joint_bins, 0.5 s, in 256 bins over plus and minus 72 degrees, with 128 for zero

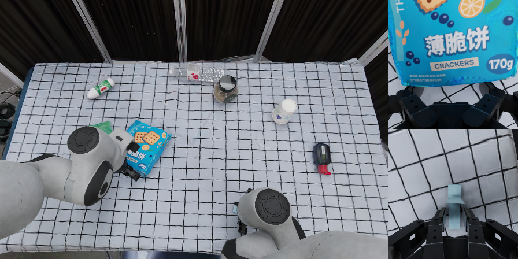R joints 3 6 6 -172 -11 178 81, 294 -183 21, 0 0 -100, -96 28 0, 27. L joints 6 16 -8 -151 10 167 -25, 421 221 22, 0 0 -100, -51 -86 0, 85. Camera 261 -35 858, 35 2 -94, 3 -100 -1

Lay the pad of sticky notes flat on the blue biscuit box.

130 129 126 128 127 129 129 80 127 129 128 131 128 127 127 255
